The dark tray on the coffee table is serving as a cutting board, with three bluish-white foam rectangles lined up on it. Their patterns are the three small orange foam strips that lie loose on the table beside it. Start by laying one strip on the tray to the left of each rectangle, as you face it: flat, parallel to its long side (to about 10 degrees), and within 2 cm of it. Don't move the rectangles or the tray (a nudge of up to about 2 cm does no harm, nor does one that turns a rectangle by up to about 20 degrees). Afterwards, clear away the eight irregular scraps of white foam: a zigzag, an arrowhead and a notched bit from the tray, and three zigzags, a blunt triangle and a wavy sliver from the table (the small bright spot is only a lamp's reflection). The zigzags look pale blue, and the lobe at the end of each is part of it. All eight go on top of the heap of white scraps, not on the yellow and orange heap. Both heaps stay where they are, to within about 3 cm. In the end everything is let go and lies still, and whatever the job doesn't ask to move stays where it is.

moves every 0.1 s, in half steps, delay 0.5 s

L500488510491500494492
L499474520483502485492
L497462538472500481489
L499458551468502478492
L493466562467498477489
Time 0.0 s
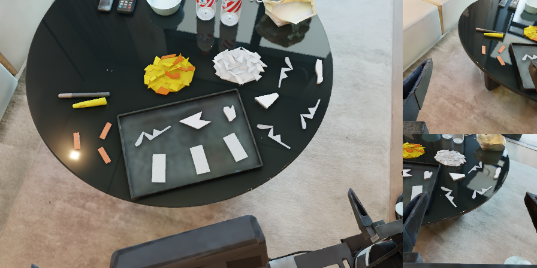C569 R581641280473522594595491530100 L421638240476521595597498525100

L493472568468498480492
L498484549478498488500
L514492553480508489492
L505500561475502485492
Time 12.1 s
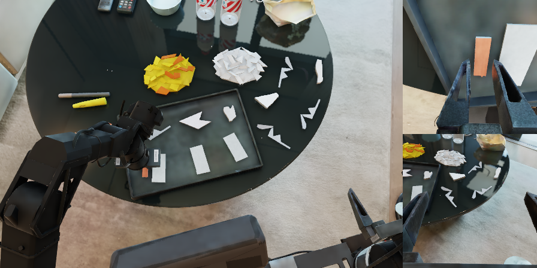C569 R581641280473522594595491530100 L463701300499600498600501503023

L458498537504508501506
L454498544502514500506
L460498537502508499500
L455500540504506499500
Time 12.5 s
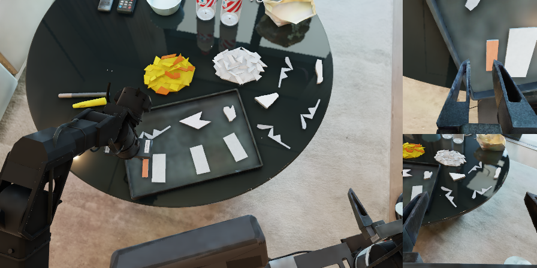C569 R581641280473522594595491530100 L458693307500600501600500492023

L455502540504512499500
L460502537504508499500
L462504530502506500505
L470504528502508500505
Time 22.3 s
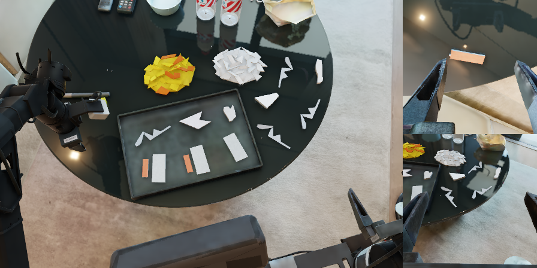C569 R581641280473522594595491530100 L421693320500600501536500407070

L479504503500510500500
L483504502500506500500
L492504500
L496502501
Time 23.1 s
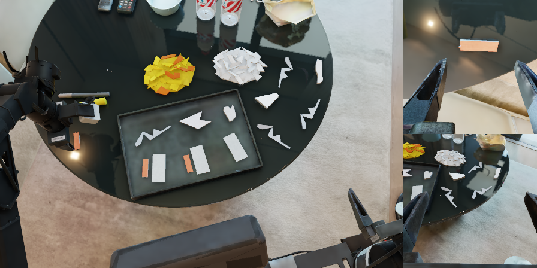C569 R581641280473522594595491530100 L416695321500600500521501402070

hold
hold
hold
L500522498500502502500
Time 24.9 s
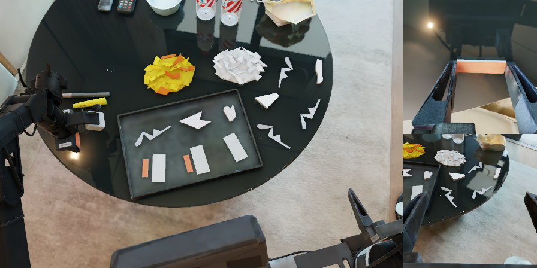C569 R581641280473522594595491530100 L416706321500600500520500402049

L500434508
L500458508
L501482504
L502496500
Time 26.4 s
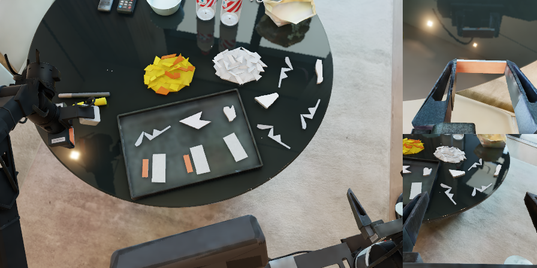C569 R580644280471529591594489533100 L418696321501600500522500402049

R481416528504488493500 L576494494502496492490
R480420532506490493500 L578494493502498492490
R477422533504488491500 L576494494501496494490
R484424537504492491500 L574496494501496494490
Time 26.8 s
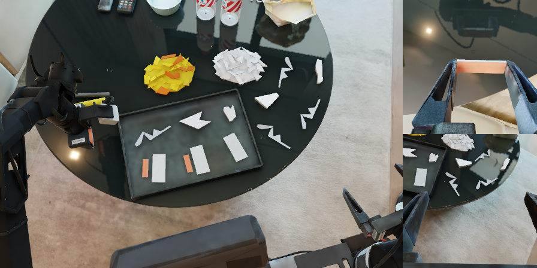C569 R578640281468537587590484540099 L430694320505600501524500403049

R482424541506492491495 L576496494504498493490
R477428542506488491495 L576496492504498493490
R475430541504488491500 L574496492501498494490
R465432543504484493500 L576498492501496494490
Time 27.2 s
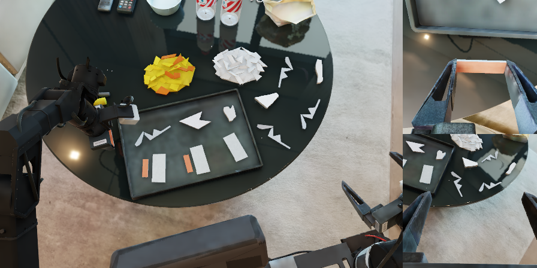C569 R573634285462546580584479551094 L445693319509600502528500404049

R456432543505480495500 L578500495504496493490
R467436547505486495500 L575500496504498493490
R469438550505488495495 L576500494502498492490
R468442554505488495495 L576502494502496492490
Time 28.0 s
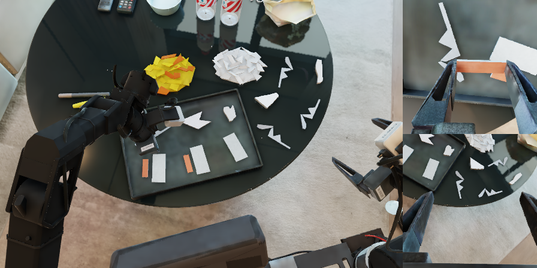C569 R566627295458559569571473566089 L472693316517598506533500406049

R463456557505486497495 L575504496503498495490
R458458560505486497495 L577506497504496493490
R461462558505486497500 L575508496504496493490
R456466561505484497500 L573514496504496493490
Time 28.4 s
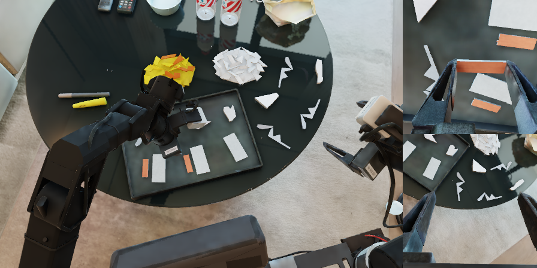C569 R561625302456565562562473573086 L486693315521597508537499407049

R451470564505484497500 L575516496506494493490
R457470555504486499500 L561514497505496495490
R454476559504484499495 L550518496503498495490
R447482565504482499495 L541524500504496493490
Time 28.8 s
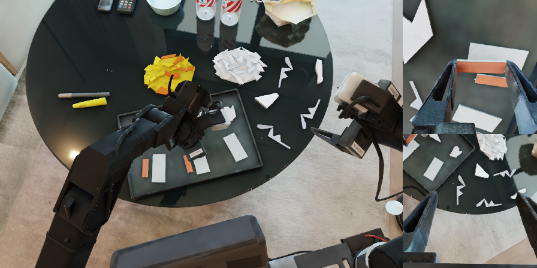C569 R555626309455571554553473580081 L501694314526596510539499408049

R439492569502480499495 L524526502503496495490
R440500567501480496500 L508524500
R440504567502480499500 L503516497500500502514
R438506565502480499500 L500508498500500502514
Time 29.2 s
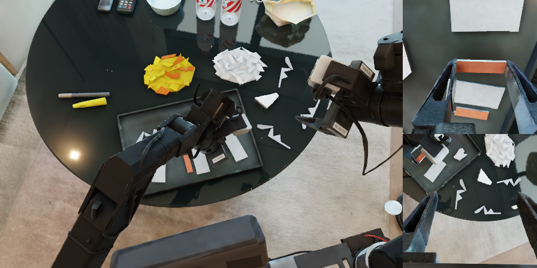C569 R548628317453577544541474587079 L514698312529595513542499409049

R441510562502480499495 L502502499500500500511
R440512559502480500495 L504494501
R441518555502482500495 L504474501
R441522553504482501500 L504454501
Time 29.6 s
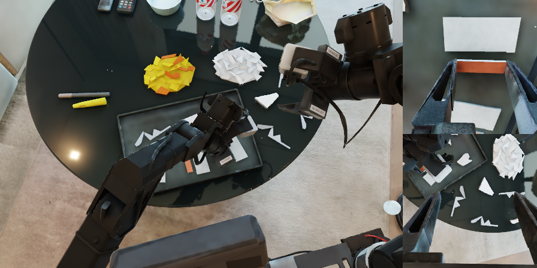C569 R540634324453581534529478593075 L517701313531594515543500410049

R443522547503482503500 L486454480
R446522544503484503500 L469464459
R457504539505490503500 L464486454
R462500536507490504500 L461496449496498501510
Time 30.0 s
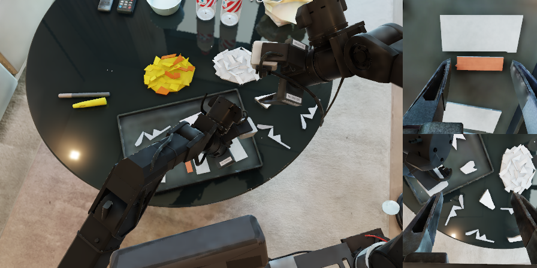C569 R532643331453585522514483597070 L517702313530594514543500410061

R460502535507488506500 L456500444498498501510
R458506537507488506500 L448492437498500501505
R459514533505488503500 L447486439500500500510
R457514532507488506500 L447490439500498502510
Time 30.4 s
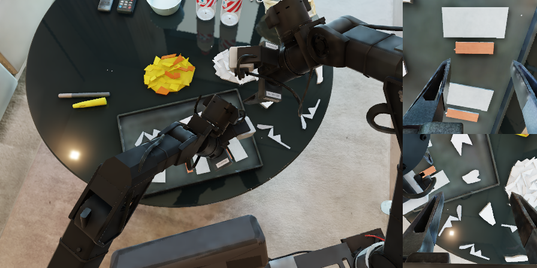C569 R524655335454588511502489599068 L513694308532594516543501410061

R457514532507488506500 L448492437498498501506
R459516531505490505500 L448492437498500501510
R460516529505490505500 L447490439500500500510
R460516527507488506500 L447488441500500500505
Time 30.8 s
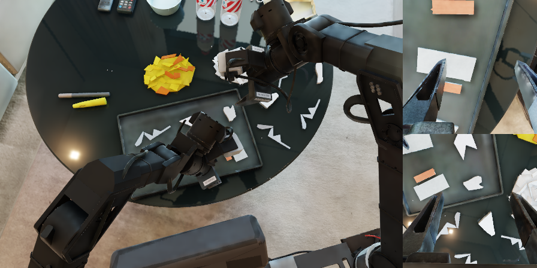C569 R520662337455589505494491599068 L505693297532594515543500410075

R461516525507488506500 L447488439500498500510
R461518525507490506500 L447488439500498500510
R461518525506490508500 L449488440500500502506
R460524521504488507500 L449484442
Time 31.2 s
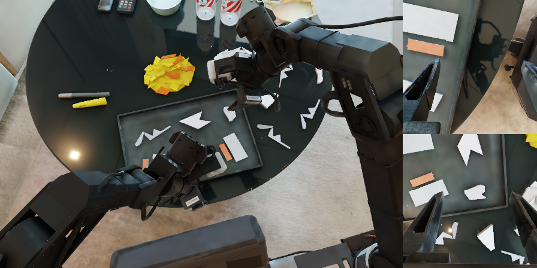C569 R516669337456590499487495599068 L497692287531594515543500410087

R462524521505488505500 L455482448
R464518522507490506500 L462484455
R469498525508496508500 L477492476
R471494524508496508500 L484492483
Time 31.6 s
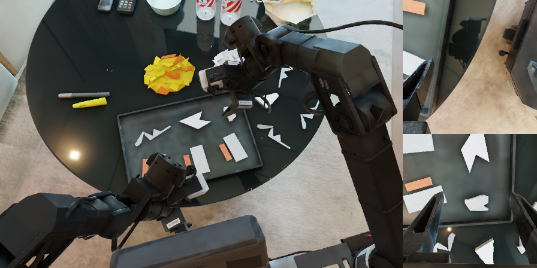C569 R512678337457590493479498598068 L488689275531594515543500410098

R471498524508494508500 L485488486
R470500521508494508500 L485486484
R472500522509496506500 L486488488
R473490524510496509500 L490492491
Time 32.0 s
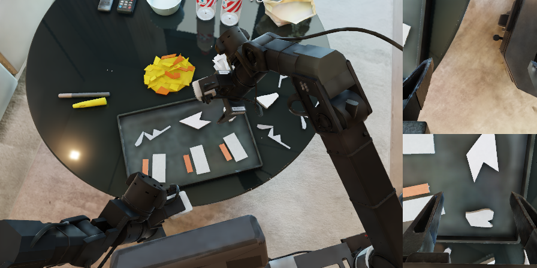C569 R509687336459590486472502596068 L480686266531594514543500410099

R473486526510496509500 L493496494
R475488527510496509500 L497498497
R475490525508496508500
R473490524508498508500
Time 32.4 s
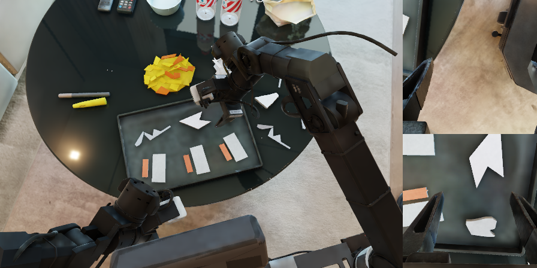C569 R508691335459590483469504595068 L478684264531594515543500410099

R475486527510498509500
R475480527510498509500
R476476529512500509500
R476474529512500509500
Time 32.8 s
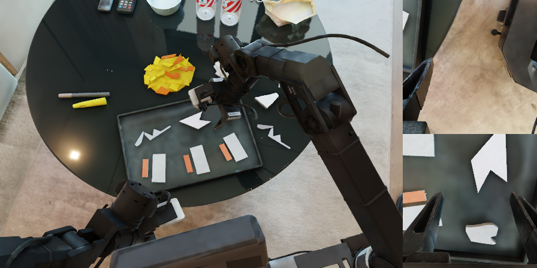C569 R507694334460590481467505594068 L477683263531594515543500410099

R479474528511500507500
R479474526511500507500
R482480522511500507500
R490488514505500503500
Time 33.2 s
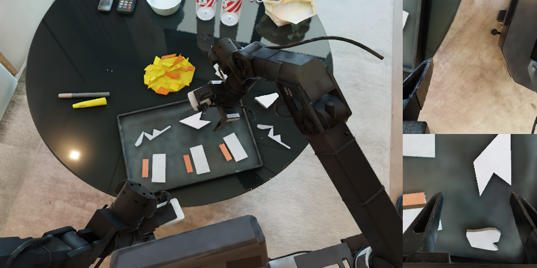C569 R506696334460590480466506594068 L477683263531594515543500410099

R496492509
R499494506
R500502500
hold
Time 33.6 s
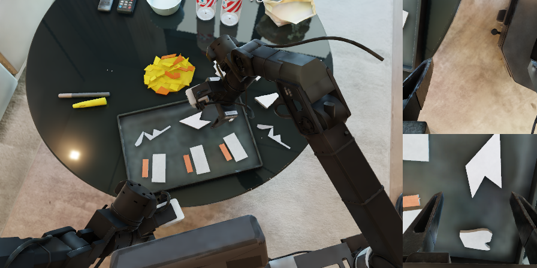C569 R505694336458589483465502594068 L477683263531594515543500410099

hold
R488522497
R475544492500498500500
R474550487
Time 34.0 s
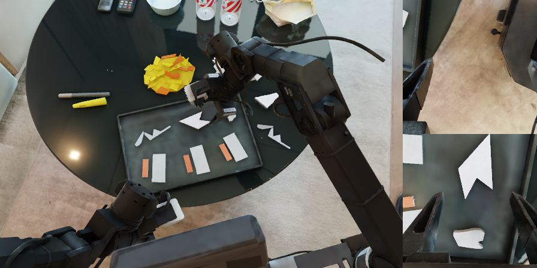C569 R504692337457589484465500594068 L477683263531594515543500410099

R480544489
R486530497
R488524499
R494516500502500500460
R498512501500500500460
R500508500500500500460
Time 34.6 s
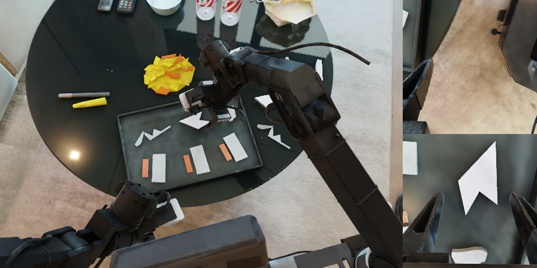C569 R500700335457589483464500593068 L477683263531594515543500410099

R502510500500500500460
R502508499500500498460
R502510499499500498460
R504484499
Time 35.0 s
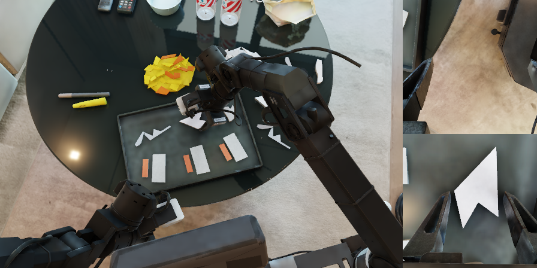C569 R498703335457589484464499593048 L477683263531594515543500410099

R504460499
R502444500
R494432507
R494454507
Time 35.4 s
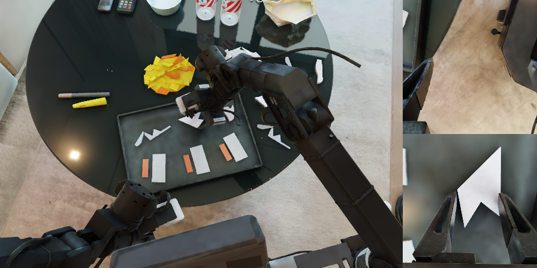C569 R498703335456588484464499593042 L477683263531594515543500410099

R495478505
R498492501
R500496502
hold
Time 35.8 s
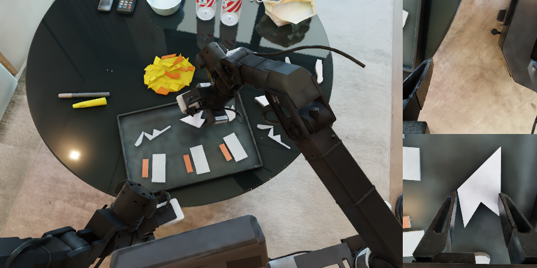C569 R499698334458589482464502593042 L477683263531594515543500410099

hold
hold
hold
hold
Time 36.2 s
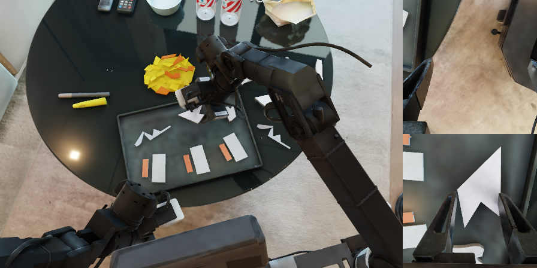C569 R498693335457589483464500593042 L477683263531594515543500410099

R508496510502510500490
R515494520502520500490
R531494534500526500490
R541492550500530500490
R547494557500534500490
R547492557500534500490
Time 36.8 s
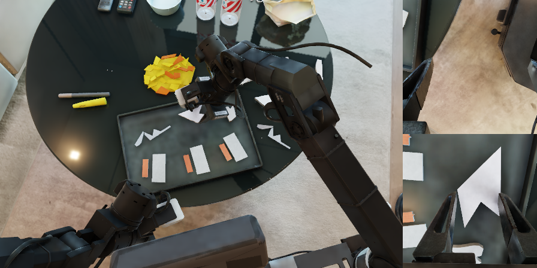C569 R498693336457589484465500594042 L477683263531594515543500410099

R547494557500532500490
R547496557502532500490
R547498559502532500490
R547496557502532500490
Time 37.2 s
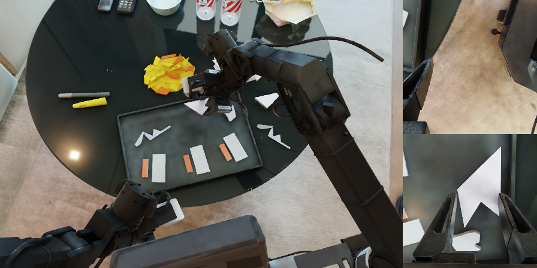C569 R503692342455589492483500599042 L477683263531594515543500410099

R547500559502532500490
R547500559502532500490
R547506559500532498490
R547510559500532498490
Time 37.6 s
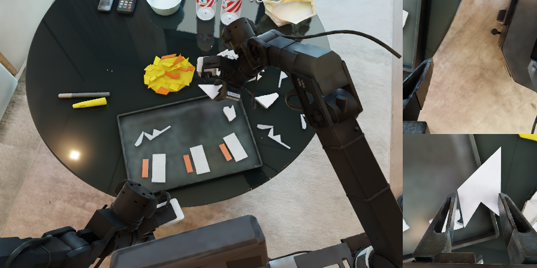C569 R511692353454589502506500600042 L477683263531594515543500410099

R544516554502532500490
R541520550502532500490
R531524534500528500490
R522526526500524500490
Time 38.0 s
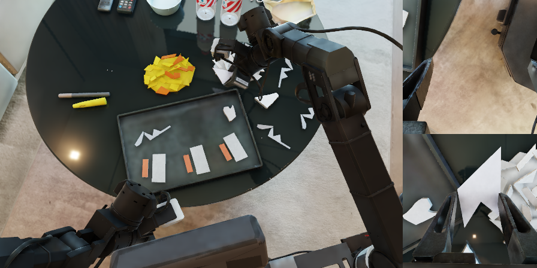C569 R520691364456589513529500596042 L477683263531594515543500410099

R511524513500514500490
R507524504
R506516500500500500514
R506512500498500500514
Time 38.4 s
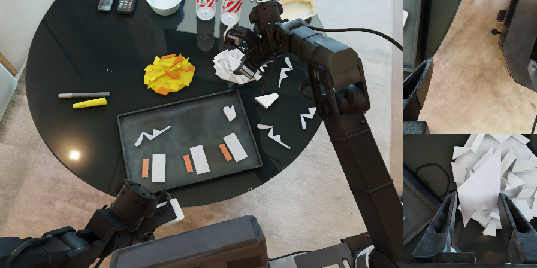C569 R528694374460589523550500587042 L477683263531594515543500410099

R506504500498500500512
R504500501
R503476503
R503456503
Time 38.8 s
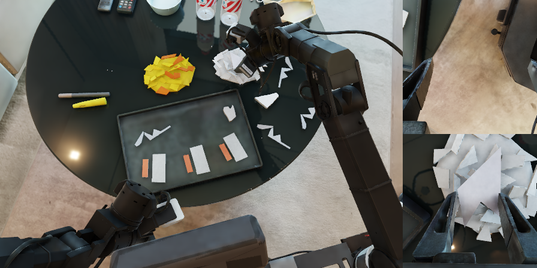C569 R529697376461588527556499583042 L477683263531594515543500410099

R523454506500512500500
R542456513502522499500
R567474513501530496494
R580488510497536497494
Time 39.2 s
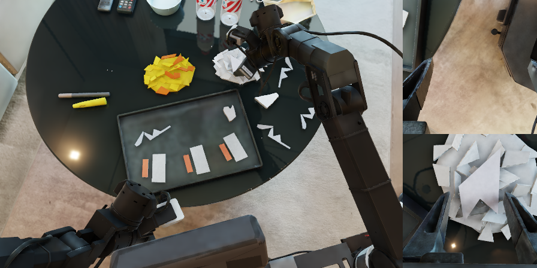C569 R529698376462589526557500583054 L477683263531594515543500410099

R555496503497522497500
R554498505497522497493
R564498508497530497493
R549500504499522498500
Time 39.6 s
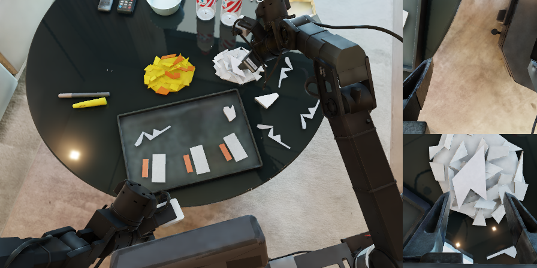C569 R534690377465589530564500577054 L477683263531594515543500410099

R554502505499522498493
R554504505498526500493
R549504504498522500500
R548506506499520498500
